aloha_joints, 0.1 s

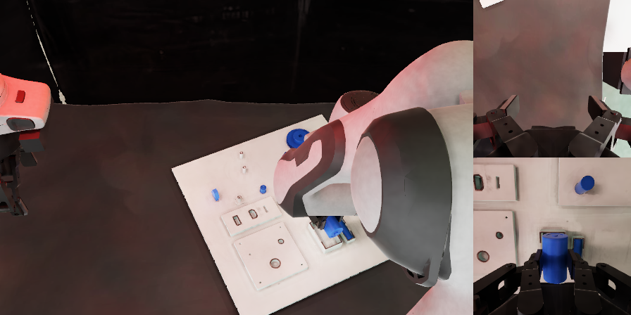R joints -1 -2 1 -161 2 159 -70, 373 -249 73, 0 1 -100, 39 -92 -1, 30. L joints 1 -40 1 -155 -1 113 44, 324 256 289, -3 -3 -100, -100 -5 3, 85. Camera -128 -50 961, 59 -2 -81, -4 -100 0
[0.011, -0.697, 0.020, -2.699, -0.012, 1.972, 0.767, 1.00, -0.024, -0.035, 0.021, -2.811, 0.035, 2.771, -1.218, 0.36]

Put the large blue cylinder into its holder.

[0.011, -0.697, 0.020, -2.699, -0.012, 1.972, 0.767, 1.00, -0.025, -0.017, 0.027, -2.830, -0.007, 2.808, -1.158, 0.00]
